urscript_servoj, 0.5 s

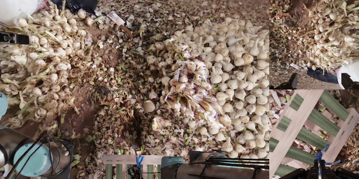R joints 181 -93 147 -145 -115 146, -26 -37 193, 42 2 -91, 74 56 36, 7. L joints 71 -127 113 -103 -83 -16, 372 401 568, 46 -2 -89, 2 100 -1, 88. Camera 41 -12 1162, 30 2 -95, 7 -100 0
servoj([3.1586, -1.6256, 2.5610, -2.5236, -2.0043, 2.5517]) # right
rq_move(234) # right
servoj([1.2422, -2.2106, 1.9639, -1.7906, -1.4404, -0.2757]) # left
rq_move(0) # left

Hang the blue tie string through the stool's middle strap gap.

servoj([3.1582, -1.5985, 2.5800, -2.5754, -2.0042, 2.5509]) # right
rq_move(143) # right
